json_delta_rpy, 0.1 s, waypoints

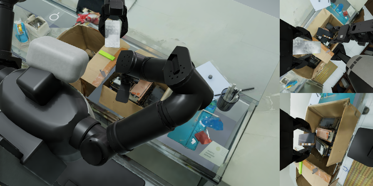R 389 -61 202, 40 23 -89, -32 94 10, 64. L 434 68 338, -28 -3 -96, -58 80 15, 62. Camera -163 -460 1216, 42 27 -87, 54 -84 0

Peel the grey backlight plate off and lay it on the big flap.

{"right": {"position": {"x": -18.3, "y": -47.8, "z": -34.3}, "rotation": {"roll": -2.5, "pitch": 6.2, "yaw": -6.2}, "grip": 0.56}, "left": {"position": {"x": 0.0, "y": 0.0, "z": -0.1}, "rotation": {"roll": 0.2, "pitch": 0.2, "yaw": -0.1}, "grip": 0.60}}
